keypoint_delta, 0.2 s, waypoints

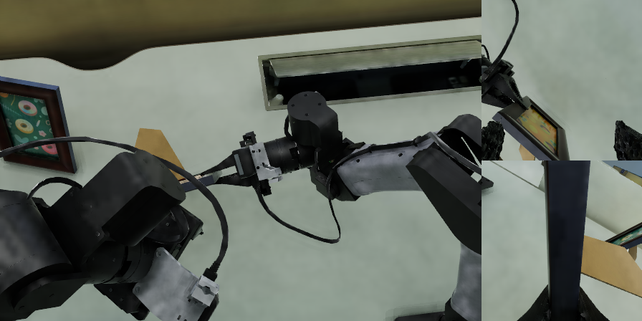R -50 719 313, -96 15 -24, -28 -44 85, 13. L -76 565 145, 36 91 21, -52 38 -76, 76. Camera 855, 0 90 43, 100 0 0

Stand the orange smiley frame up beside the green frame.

R483504537491481525502498506 L502500503501499515491498509
